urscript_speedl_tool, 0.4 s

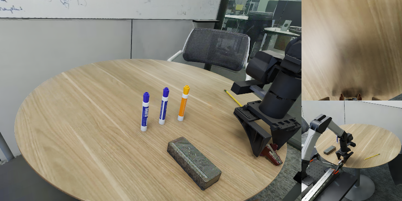R 328 312 328, -3 100 9, 93 -1 37, 74. Camera 334, 4 51 86, 100 -8 0

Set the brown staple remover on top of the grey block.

speedl(in_tool([0.001, 0.001, -0.001, 0.00, 0.00, 0.00]), a=5)
rq_move(8)
